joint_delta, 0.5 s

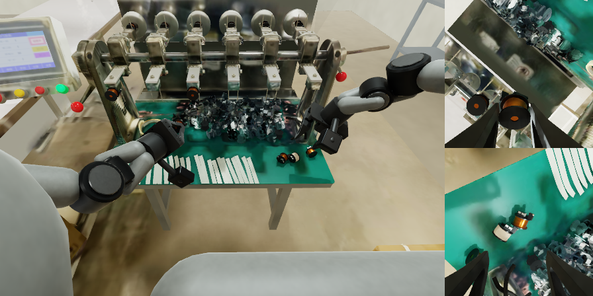R joints -70 54 -75 -86 -28 -43 -38, 494 -165 117, 12 36 -93, 34 86 38, 53. L joints -72 74 -106 -123 -64 36 0, 466 175 184, 89 -31 -32, 2 75 -66, 29. Torso joints 515. Base. Camera 62 61 534, 70 1 -71, 0 -100 -1

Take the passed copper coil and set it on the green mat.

R496500495509662513428501 L496504536507564363537471
